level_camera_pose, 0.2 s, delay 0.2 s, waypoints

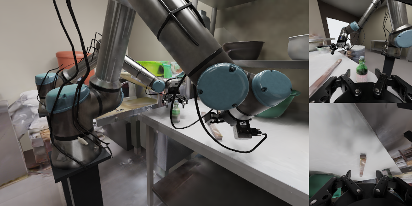R 272 252 542, 5 64 76, -100 -1 7, 87. L 114 242 738, -7 30 -95, -100 -1 7, 85. Camera 378, 0 29 96, 100 0 0
R568563386505564576400499507087 L528560435493530405400499507085

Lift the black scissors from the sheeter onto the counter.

R568563386506564576400500508087 L529556438494531405400500506085
